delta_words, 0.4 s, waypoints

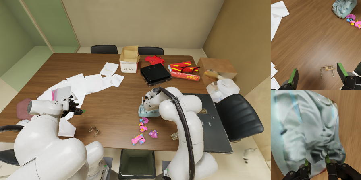R 171 1105 684, 0 99 17, -7 -17 98, 35. L -441 815 488, 42 79 45, 74 0 -67, 88. Camera 1187, -1 77 64, 100 1 0

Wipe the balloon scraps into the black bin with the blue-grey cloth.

R right 23 near 82 cw 8 close 34 L right 0 tipaway 0
